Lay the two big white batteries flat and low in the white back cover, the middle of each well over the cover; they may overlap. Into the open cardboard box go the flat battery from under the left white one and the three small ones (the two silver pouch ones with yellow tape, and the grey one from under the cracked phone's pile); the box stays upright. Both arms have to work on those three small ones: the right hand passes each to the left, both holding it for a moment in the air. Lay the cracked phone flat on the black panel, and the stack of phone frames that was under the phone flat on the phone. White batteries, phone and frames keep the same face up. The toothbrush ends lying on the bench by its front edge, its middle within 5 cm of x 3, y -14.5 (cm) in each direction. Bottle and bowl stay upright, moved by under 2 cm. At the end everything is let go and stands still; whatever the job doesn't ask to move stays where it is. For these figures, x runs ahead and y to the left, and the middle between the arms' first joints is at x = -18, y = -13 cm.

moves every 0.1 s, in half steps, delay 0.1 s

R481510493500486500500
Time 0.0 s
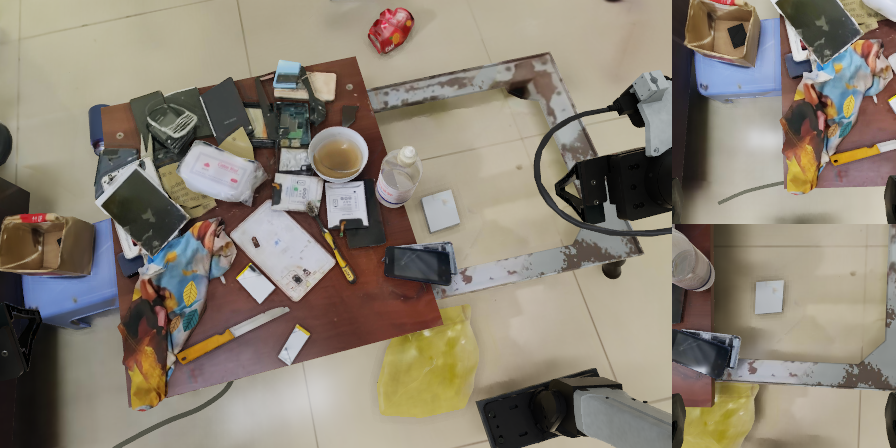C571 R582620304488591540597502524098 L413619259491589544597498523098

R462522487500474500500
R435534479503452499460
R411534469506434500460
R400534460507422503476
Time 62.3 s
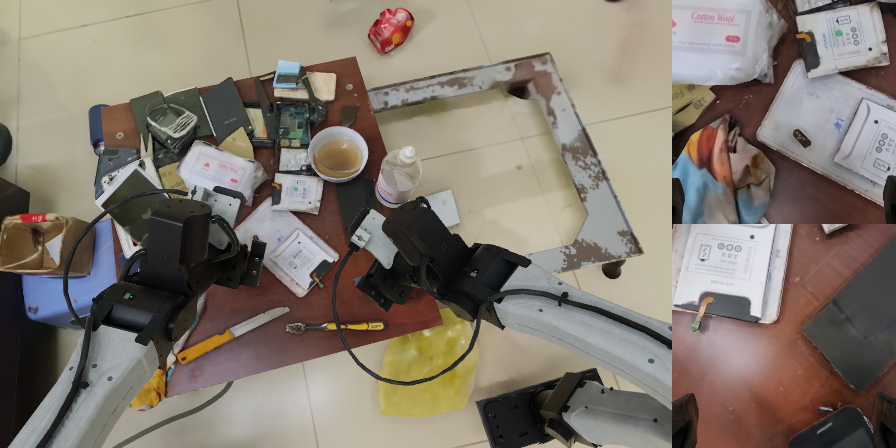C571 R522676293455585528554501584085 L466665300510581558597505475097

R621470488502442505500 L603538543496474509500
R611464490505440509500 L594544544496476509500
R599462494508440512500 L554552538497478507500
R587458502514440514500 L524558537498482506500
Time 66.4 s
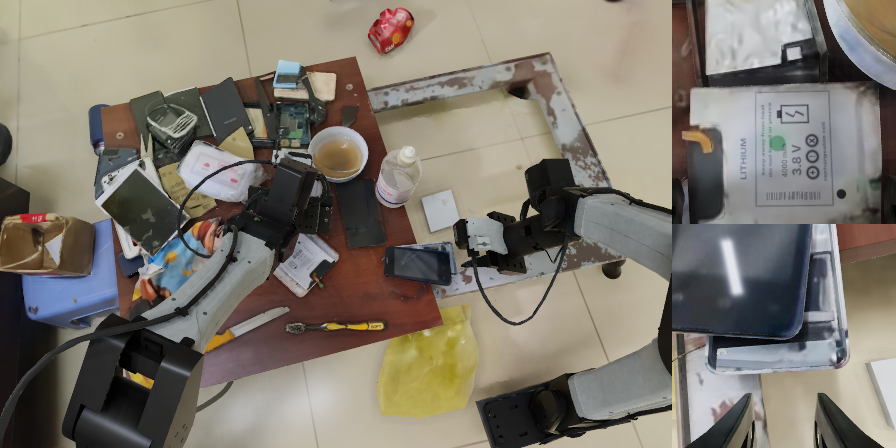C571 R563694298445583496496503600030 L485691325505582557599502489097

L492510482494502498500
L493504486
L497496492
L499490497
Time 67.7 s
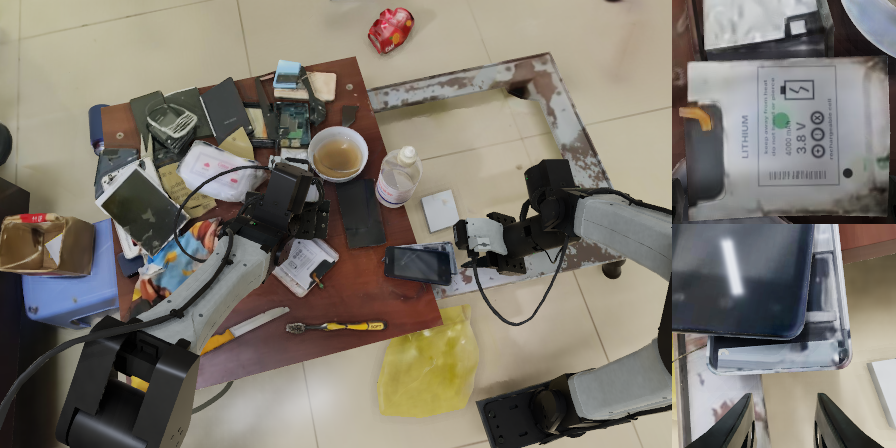C571 R563694298445583495496503600030 L484692322507583555599500488097

R491500496 L500498500500500500481
R479500494 L502498501500500500481
R470498490 L500498500500500500489
R467496491 L500496500500500500489
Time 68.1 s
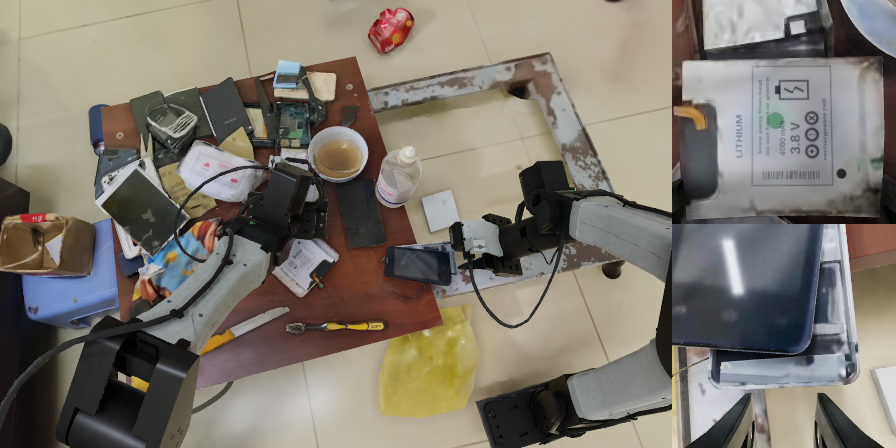C571 R561695298445583495495503600030 L484692322507583555599500488090

R468492494 L500498500500500500485
R467488496 L502496501500500500485
R468486498 L505436493508500497485
R470484499 L510376487516500491490
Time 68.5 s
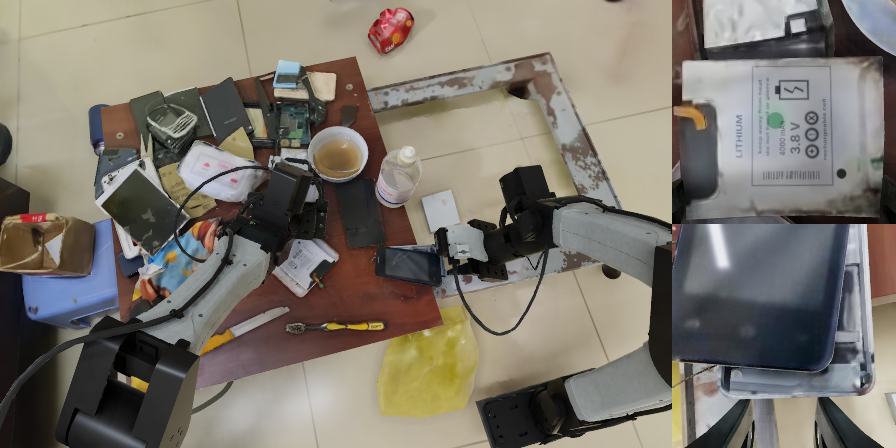C571 R556696295445583493494505600030 L484692322507584555599500488090

R481482503 L506362474516474491490
R491482505 L501382464513450490490
R511456522511504500500 L491462458500418494490
R525428534516506502500 L485520457493398495490
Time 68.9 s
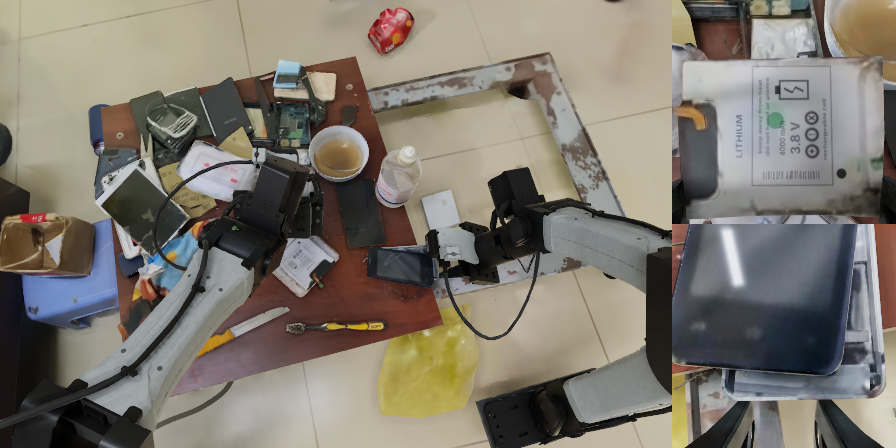C571 R552697294445583492495506600030 L482674317504581558600497496090

R529402531518510503500 L477538467494384498490
R526388532521514502500 L473548476500378500490
R512390513516516504500 L470568488506396502490
R504398501511518504500 L471580502511416504490
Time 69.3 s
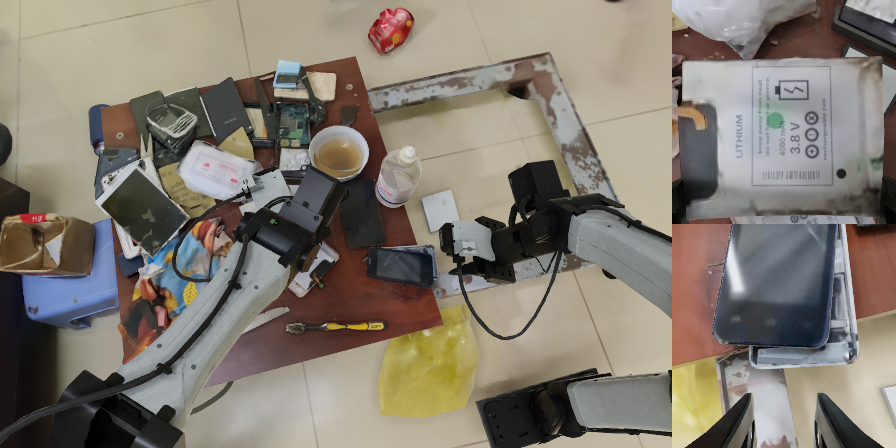C571 R555685293445583496500505600030 L479677305474588541587503550090

R490412494505522509540 L478576511511446504490
R476420490504524510540 L488568515509468506490
R467450496504520510533 L496554516507484505490
R465482495502514507515 L497550514506490507490
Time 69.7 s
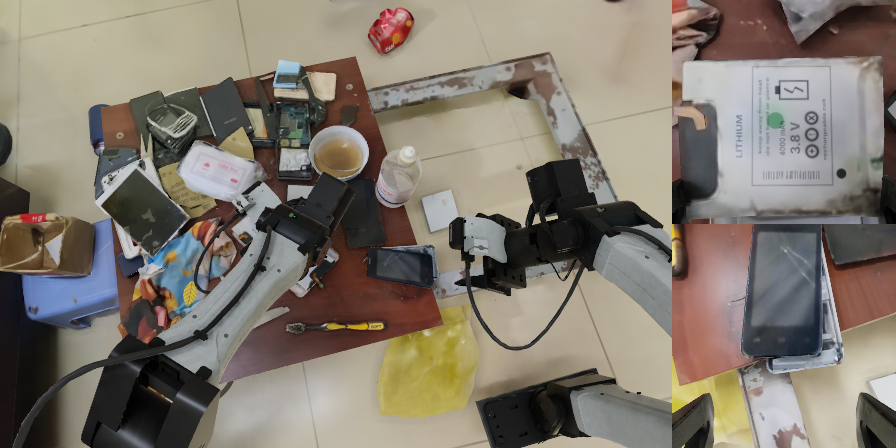C571 R554674291443582503509502600074 L477686305465587535571500571090

R480500496496510505507 L496542509503494510490
R493500495495508502500 L493538502500496511490
R499494502 L494536500498496510490
R499494502 L494534500498498510490
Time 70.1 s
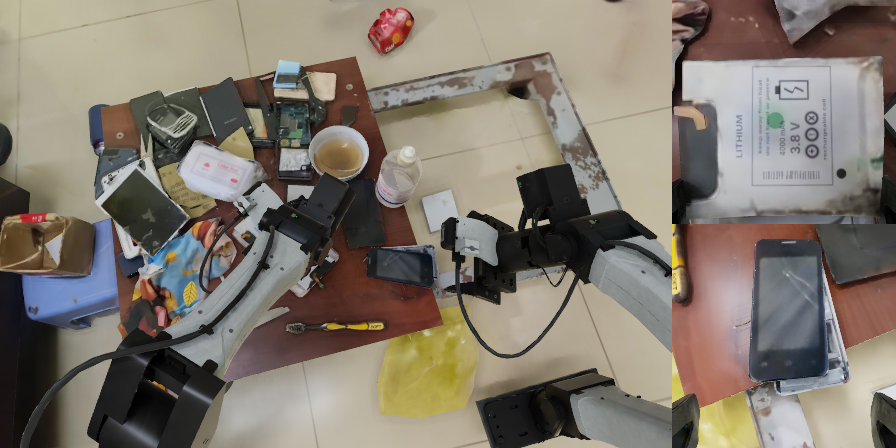C571 R550674290441581505513504599084 L478688306465587536569498572090

R499494502 L494534500498498510490
R499494502 L494534500498498510490
R499494502 L494528500499498508490
R499494502 L496514500500498506490
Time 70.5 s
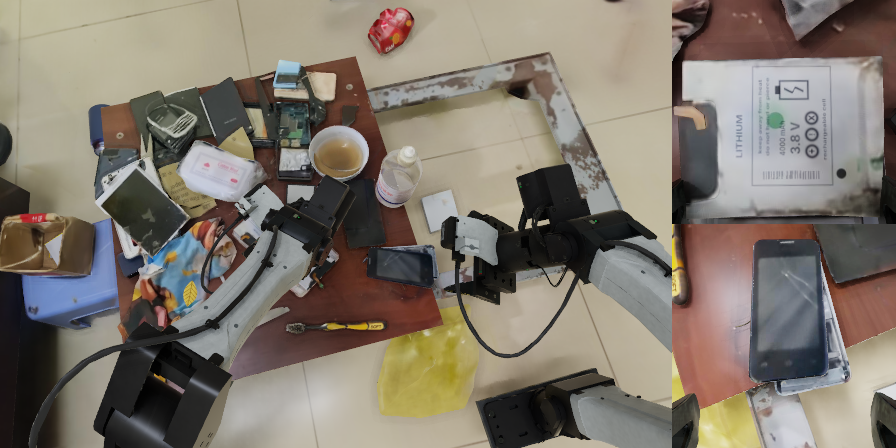C571 R550674290441581505514504599084 L477691306463586535569501573090

R500494500
R499494502
R499494502
R500496500
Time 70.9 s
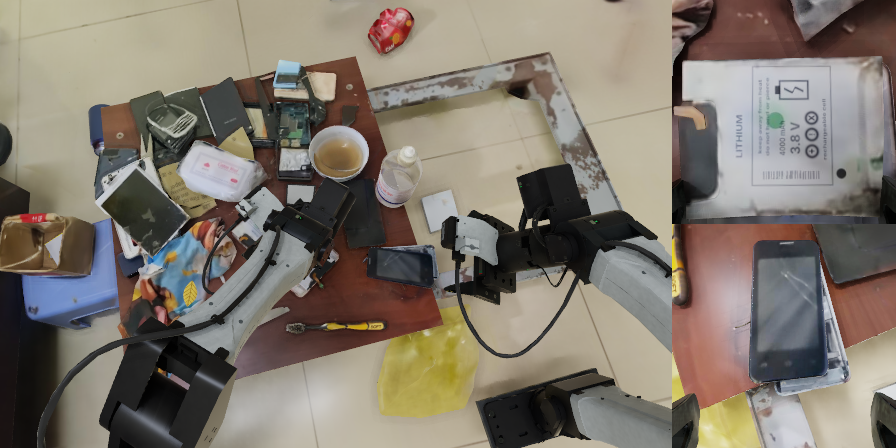C571 R550674290441581505514504599084 L476692306460585535568502573090

hold
hold
L503498503
L503498503
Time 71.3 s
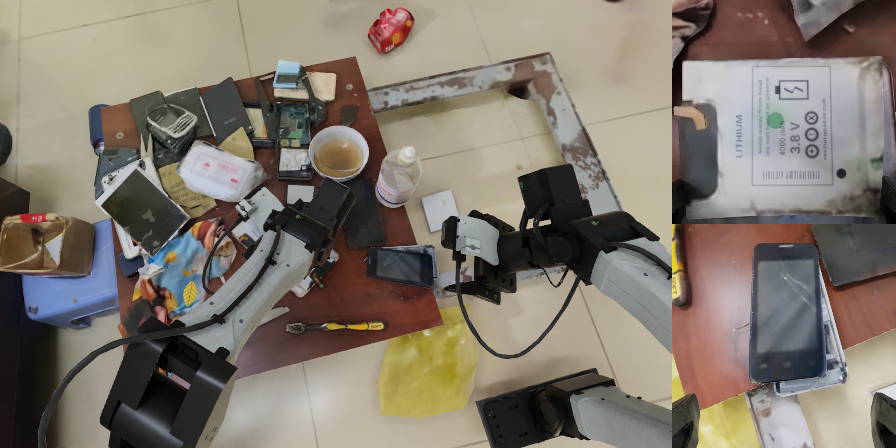C571 R550673290441580506514504599084 L476692306460585535568502573090

hold
hold
hold
R484520502 L502500501500500500514
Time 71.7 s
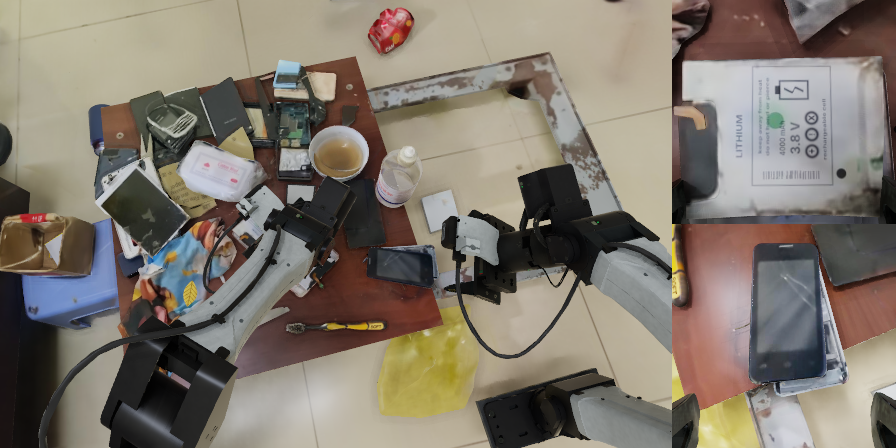C571 R550673290441580506514504599084 L476692307460585535568501573090

R469542503501502503500 L504500501500500500508
R456562498 L504500501500500500507
R456578491487504499500 L504502500
R467572491484506496500 L514444501506502496500
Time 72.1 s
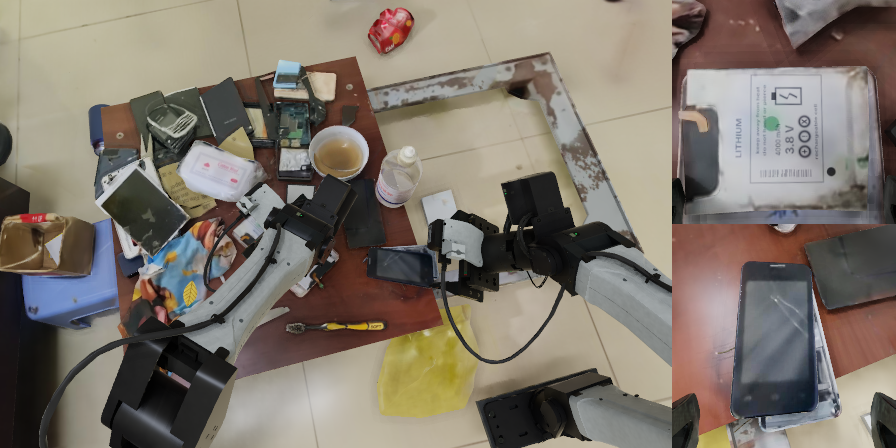C571 R544678292438578510512497599084 L477691308461585536568501574097

R477560493485508494500 L525382503514504491500
R486544499488508493500 L536376512518534492500
R491538501490506492500 L544378520521564495500
R495534502492506493500 L537418515513594505480
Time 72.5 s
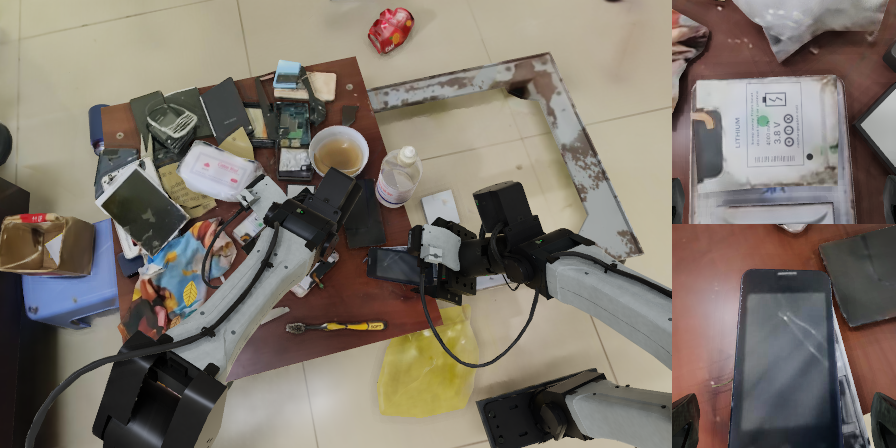C571 R538684292437577507513501599084 L480681310465583543572495569097

R495534502495504491500 L527470498498610521480
R499530502495504491500 L524506492490614526490
R504526500495504491500 L524516494488614525500
R507522498495504491500 L515516506491588518500
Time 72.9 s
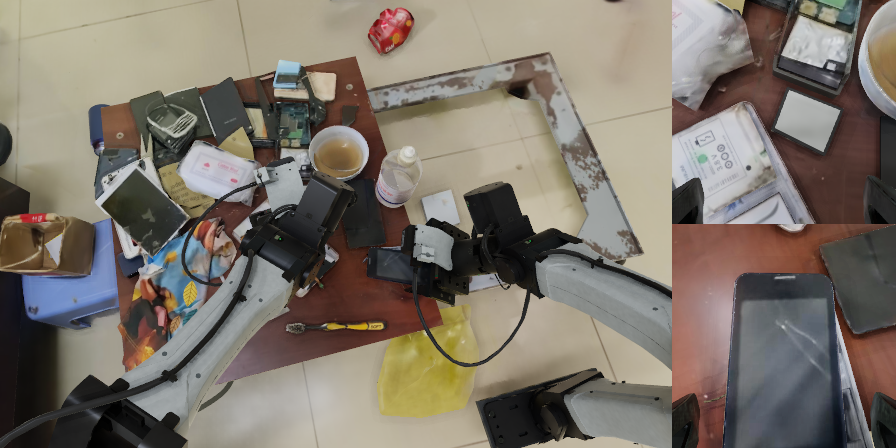C571 R537686292437577507513502599084 L485674314484578561594493534078

R507520498497504492500 L509516514494564510500
R506520500497502492500 L510508506496540505500
R506520500497502492500 L508510497496526500500
R506516500498502495500 L506512491496516499500
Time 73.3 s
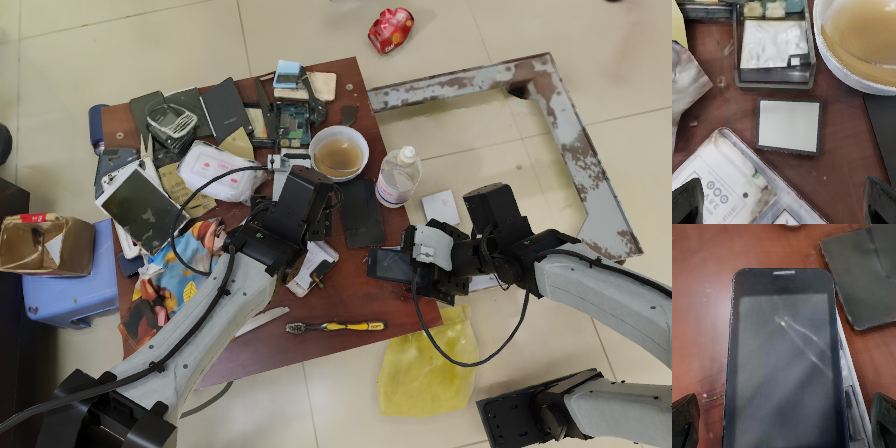C571 R537687292438578507514502599084 L486676317498579562600501501078

R504508501 L503510493496510499500
L497512490496508499500
L497512490496508499500
L496512490496506499500
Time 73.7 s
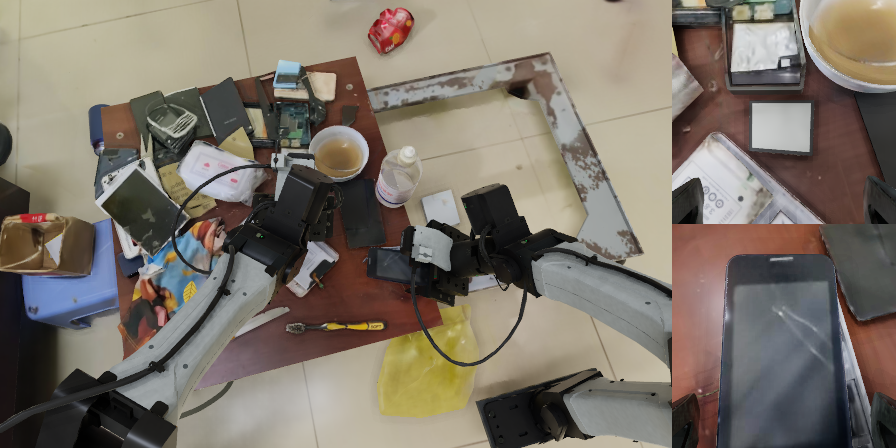C571 R538689292439579507515503599084 L487676317501579561600501496078

L496504494
L501496498
L502492501
L500492500
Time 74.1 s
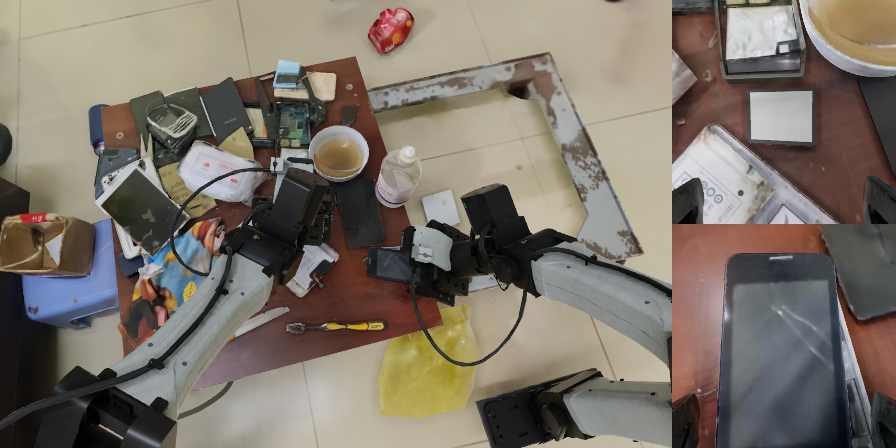C571 R538689292440579507515503599084 L487678316503580560600501494078

L500492500
L500492500
L499490502
L499490502
L499490502
L499490502
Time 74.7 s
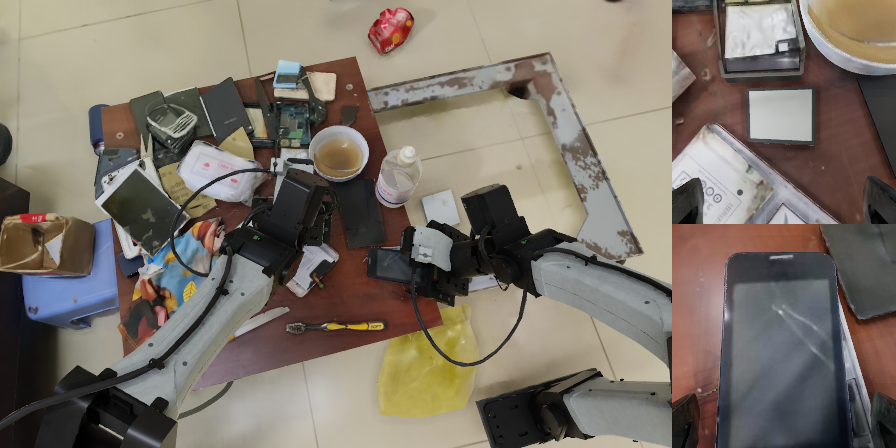C571 R538689292440579507515503599084 L487678316503580560600501494078

L500492500
hold
hold
hold
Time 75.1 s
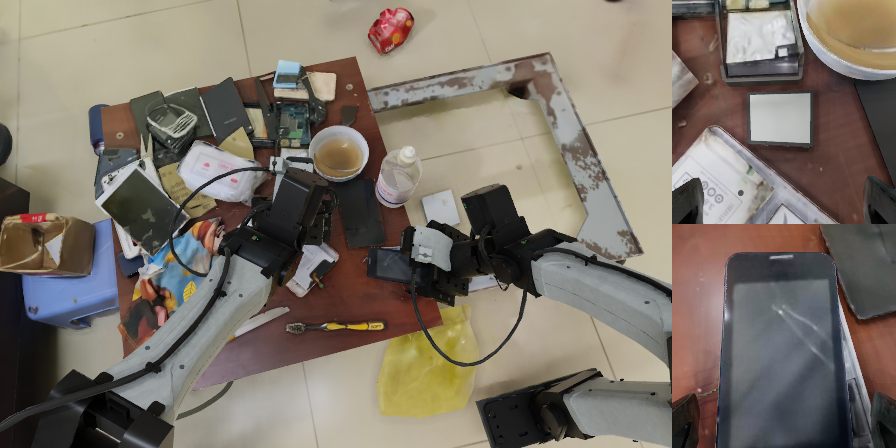C571 R538689292440579507515503599084 L487677316503580560600501494078

hold
R500500500500500500462 L498522516
R500498500500500500462 L498544532
R500500500500500500482 L497568546
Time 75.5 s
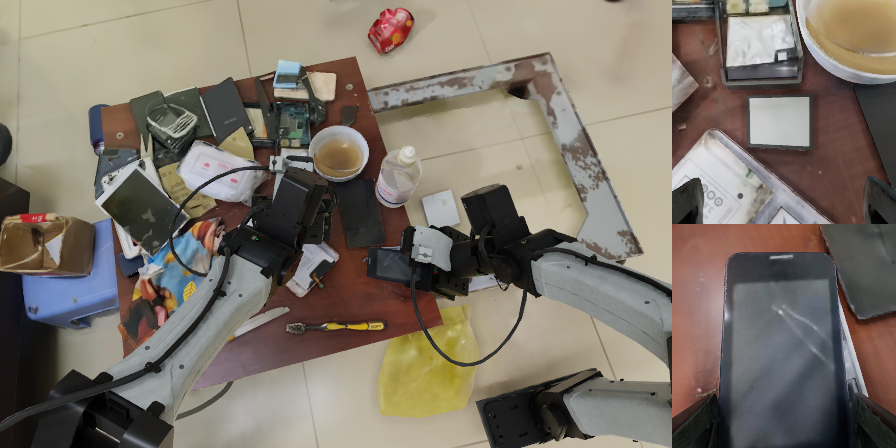C571 R538689292440579507515503599063 L487677318504578562600500494078

R500498500500500500486 L498596553492502503500
R500498500498500499482 L503590546492504503500
R500498500500500500482 L507568542495504502500
R500498500500500500482 L512542535
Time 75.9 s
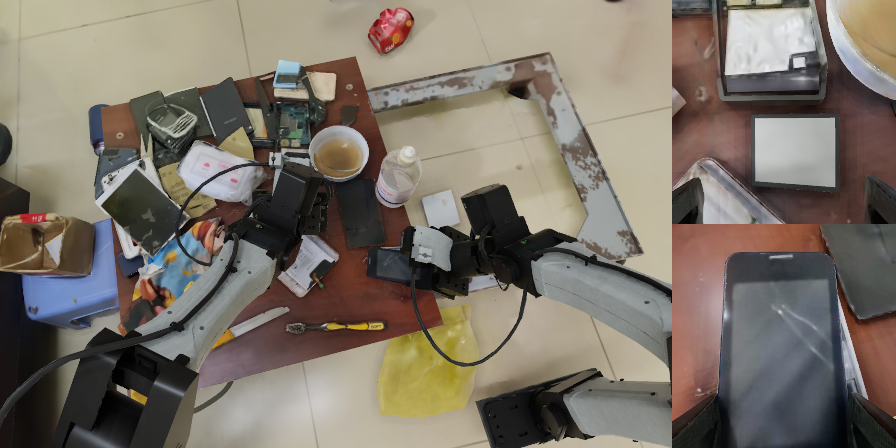C571 R538689292440579507515503599061 L485687324502580561600501496078

L513532533
L510534528
L508538524
L507536520
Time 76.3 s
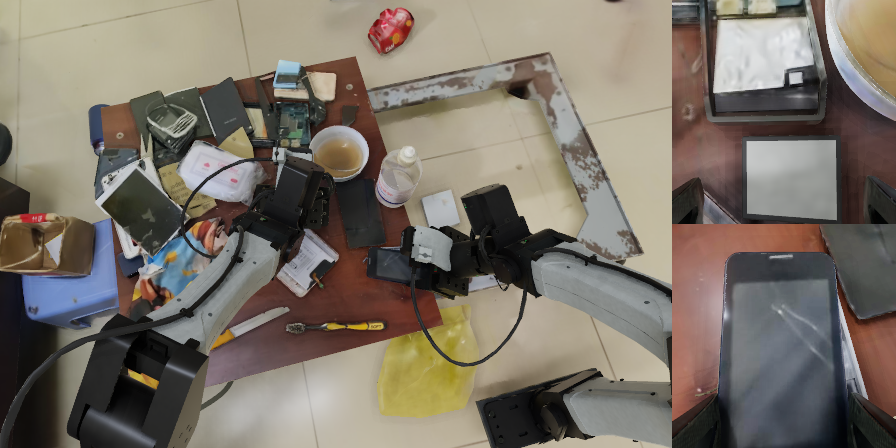C571 R538689292440579507515503599061 L486689327502579561600501495078

L507532516
L507526514
L508526512
L508526512
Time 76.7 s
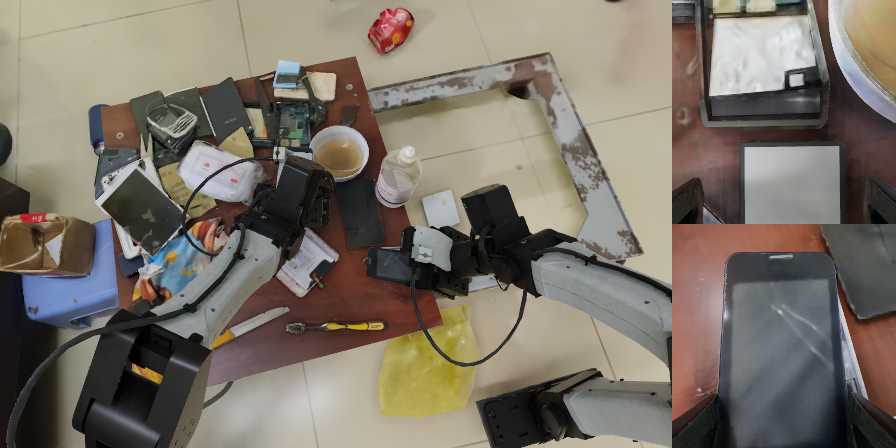C571 R538689292440579507515503599061 L486690328502579561600501495078

L506526511
L504524506
L503514503
L501504503
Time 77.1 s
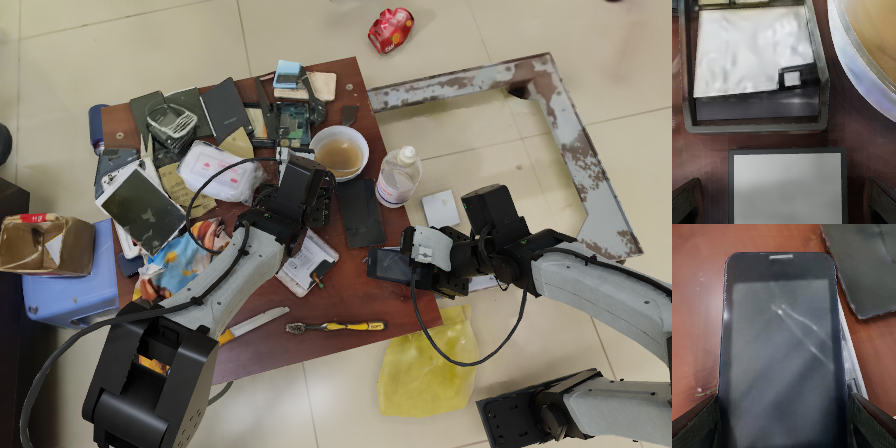C571 R538689292440579507515503599061 L487693329502580560600501494078

hold
hold
hold
L500500500500500500465
L500500500500500500465
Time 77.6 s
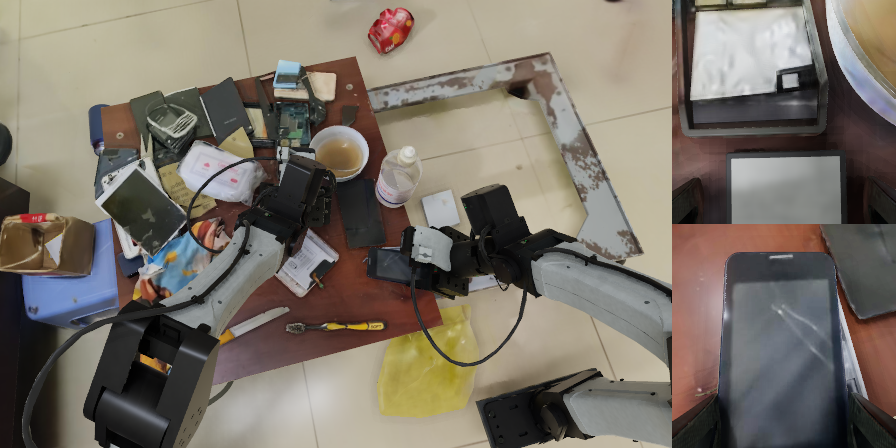C571 R538689292440579507515503599061 L487694329503580560600501494068

L500500500500500500484
L500500500500500500489
L500500500500500500485
L500500500500500500485
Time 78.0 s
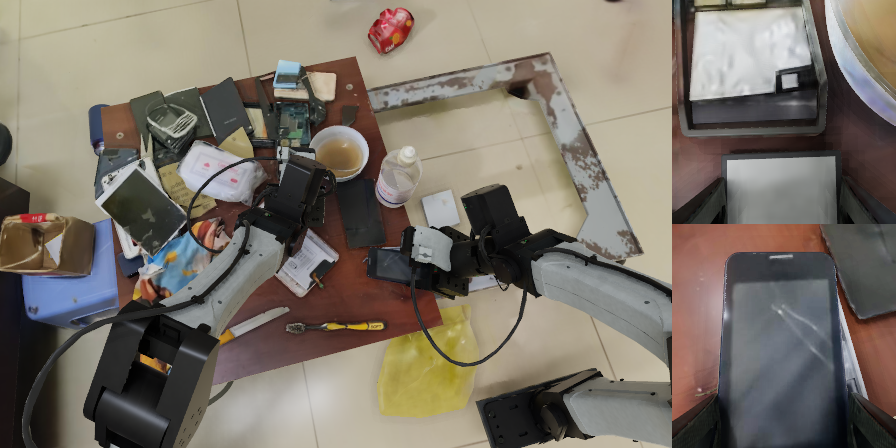C571 R538689292440579507515503599061 L487694329503580560600501494054

L506434507508500497485
L515366512516500493490
R478448517507500505490 L476342501511500494490
R458398531516500508490 L438322493511498494490
